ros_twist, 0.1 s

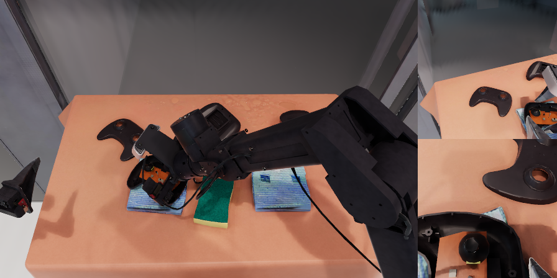R 356 108 31, 30 64 -70, 91 -42 1, 81. L 260 309 217, 94 -30 -17, -30 -95 0, 82. Camera -38 -1 649, 62 0 -79, 0 -100 0

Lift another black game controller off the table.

right_twist: {linear: {x: -0.005, y: -0.001, z: 0.010}, angular: {x: 0.00, y: 0.00, z: 0.00}}
right_gripper: {position: 0.082}
left_twist: {linear: {x: 0.000, y: 0.000, z: 0.000}, angular: {x: 0.00, y: 0.00, z: 0.00}}
left_gripper: {position: 0.082}
